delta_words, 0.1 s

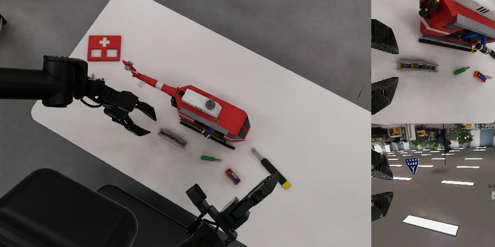R 229 903 105, 70 -39 60, -26 -92 -29, 21. L -110 1123 298, 61 75 -24, -40 4 -91, 39. Camera 1179, 0 97 26, 100 0 0

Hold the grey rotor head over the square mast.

R right 0 tipaway 0 open 1 L right 2 tipnear 2 tipleft 1 open 1
